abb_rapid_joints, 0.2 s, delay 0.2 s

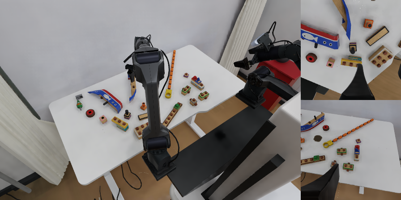R joints 1 -1 -26 4 68 -8, 94 -288 364, 77 8 -63, 14 -99 5, 125. L joints -25 112 -85 10 69 27, 351 160 246, -1 15 -99, -85 -52 -7, 59. Camera -257 508 932, 53 -37 -77, -57 -82 0
T_ROB_R: MoveAbsJ [1.2,-1.1,-25.8,4.2,68.1,-8.0], vmax, fine, tool0;
T_ROB_R: g_MoveTo 124.8;
T_ROB_L: MoveAbsJ [-24.7,112.3,-85.5,9.7,69.3,27.1], vmax, fine, tool0;
T_ROB_L: g_MoveTo 58.8;

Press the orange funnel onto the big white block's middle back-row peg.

T_ROB_L: MoveAbsJ [-27.6,123.7,-91.4,11.2,67.8,29.3], vmax, fine, tool0;
T_ROB_L: g_MoveTo 57.8;
